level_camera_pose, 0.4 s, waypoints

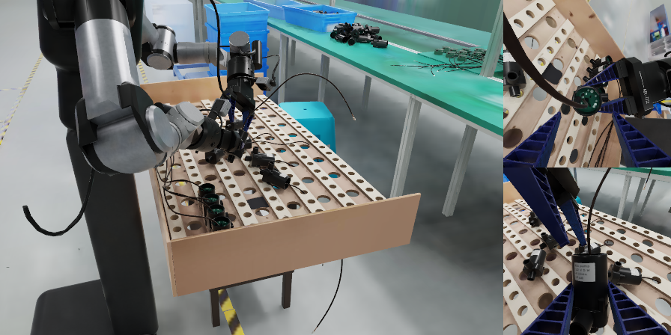R -46 500 1056, 43 43 79, 88 -1 -47, 43. L -37 465 1110, 3 56 -83, -52 -70 -49, 71. Camera 666, 0 48 88, 100 0 0
R489625514543543579588499453043 L491616527503556417448430451071

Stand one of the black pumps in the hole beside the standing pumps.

R488625514543543579588500453000 L491622519502556417447430452070
